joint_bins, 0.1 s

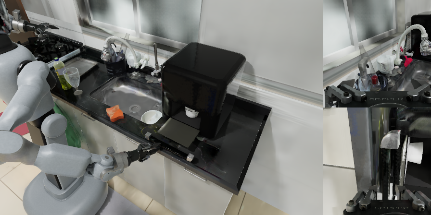R joints 33 -57 -102 95 -34 17 25, 174 -712 155, 90 -35 -25, 26 -1 96, 32. L joints 131 -22 -110 -125 -75 28 42, 399 223 461, 59 -76 -27, -80 -59 -8, 102. Camera -348 -1084 989, 62 41 -67, 54 -84 -1

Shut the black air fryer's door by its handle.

130 131 127 127 129 126 126 80 128 128 128 128 128 128 128 255
